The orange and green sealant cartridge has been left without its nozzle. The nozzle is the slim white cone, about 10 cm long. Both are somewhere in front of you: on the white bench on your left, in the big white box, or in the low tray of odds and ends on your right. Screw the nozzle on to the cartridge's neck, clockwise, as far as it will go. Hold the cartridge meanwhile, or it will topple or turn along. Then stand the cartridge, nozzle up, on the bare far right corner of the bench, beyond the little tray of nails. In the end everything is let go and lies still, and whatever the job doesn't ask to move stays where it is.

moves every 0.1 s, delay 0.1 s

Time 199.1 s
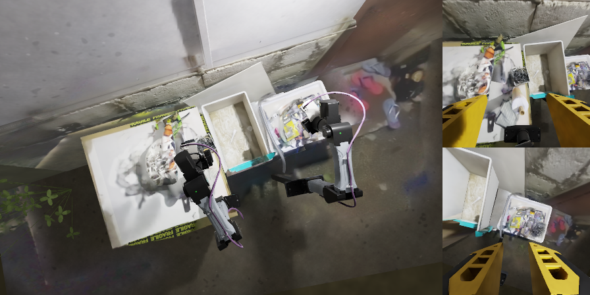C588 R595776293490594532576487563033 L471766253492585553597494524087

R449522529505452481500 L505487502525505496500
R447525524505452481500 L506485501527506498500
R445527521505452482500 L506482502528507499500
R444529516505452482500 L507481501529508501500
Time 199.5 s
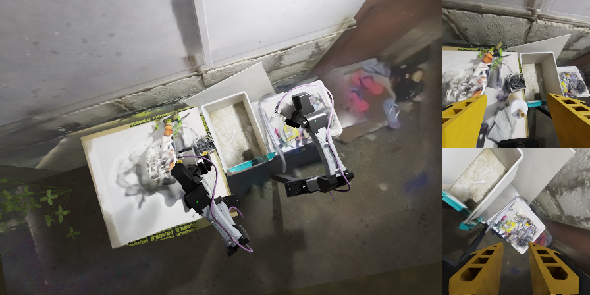C588 R577787300493596527534477591033 L471767250495574568596484524087

R442531513505452482500 L508481501529509503500
R441533507504451482500 L510481500529510505500
R440534503504451483500 L511480499529511507500
R441536497503451483500 L512481497528512509500
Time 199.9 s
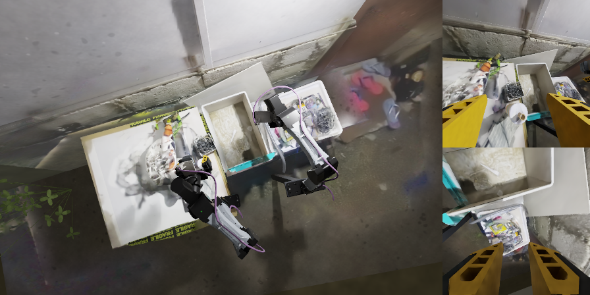C588 R557800301498597524482476595033 L471767248496556583596479519087

R442538494503452483500 L513483495527512511500
R443540488503451483500 L515486494526513513500
R444541484503451483500 L516488494524513514500
R449544481502454484500 L517492494521513514500
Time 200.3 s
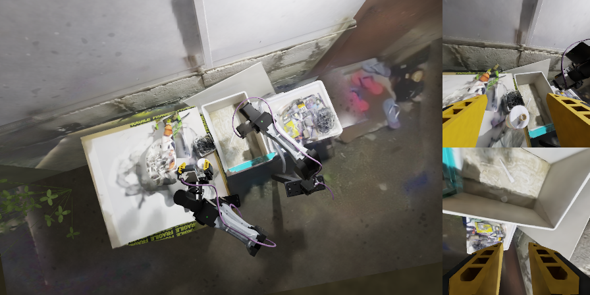C588 R538815295502597523435484574033 L472768244496537593598482511087

R452546481502457485500 L517495494519513514500
R463553486502467488500 L516499495516512514500
R472558491502475491500 L515503495514511513500
R483565497502485494500 L514505496511509511500
